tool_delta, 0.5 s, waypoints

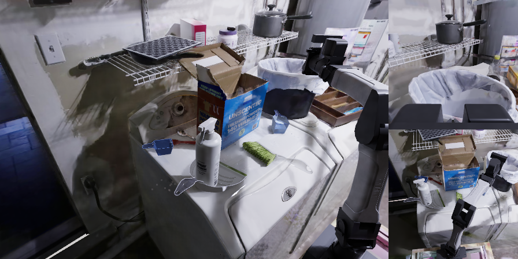R 462 305 899, 4 7 100, 100 1 -4, 2. Camera 610, 1 57 82, 100 -1 0

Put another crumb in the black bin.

R515510550498505498498
